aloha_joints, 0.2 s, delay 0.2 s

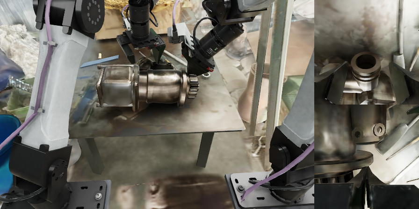R joints 11 99 61 -32 -36 -70, 342 -89 52, 17 63 -76, 99 -8 15, 0. L joints -23 132 115 -65 -6 -45, 420 45 48, 17 4 -98, 38 -92 3, 76. Camera -181 24 428, 73 -2 -69, -5 -100 -2
[-0.400, 2.310, 2.012, -1.131, -0.100, -0.787, 0.87, 0.191, 1.727, 1.073, -0.554, -0.624, -1.228, 0.00]

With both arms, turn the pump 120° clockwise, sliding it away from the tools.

[-0.393, 2.316, 1.982, -1.144, -0.095, -0.785, 0.87, 0.192, 1.727, 1.071, -0.552, -0.623, -1.228, 0.00]
